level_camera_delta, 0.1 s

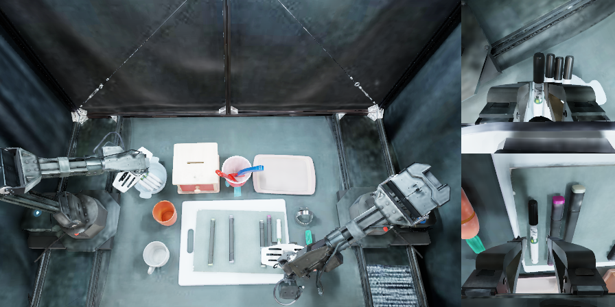R 155 1004 142, -4 95 31, -100 -6 4, 21. L -332 974 371, -39 89 23, 49 -1 87, 12. Camera 1061, 0 91 42, 100 0 0

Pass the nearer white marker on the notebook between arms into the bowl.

R501505502501500498499 L500500500500500500514
